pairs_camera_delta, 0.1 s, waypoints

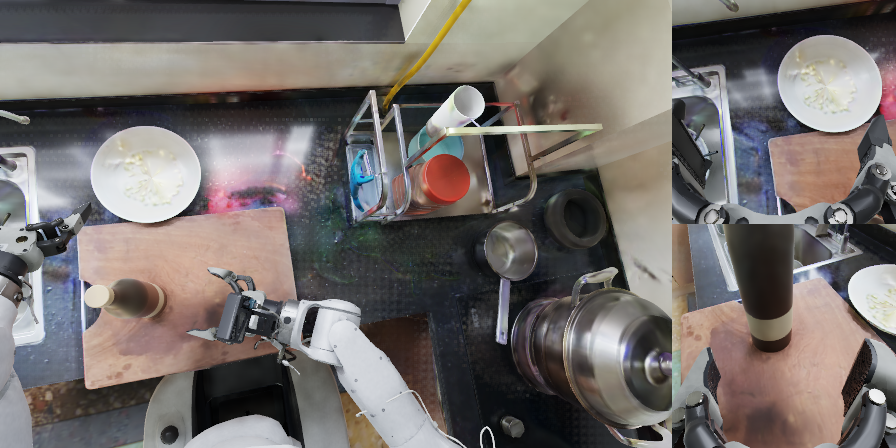R -238 131 658, -97 -23 0, 22 -94 27, 102. L -435 -31 557, -13 -72 68, 98 3 21, 121. Camera 847, 22 -17 -96

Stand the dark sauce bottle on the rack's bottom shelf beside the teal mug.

R: position x=-25 y=+4 z=-3 rotation rx=+0.9 ry=-0.7 rz=-1.6 grip=-1
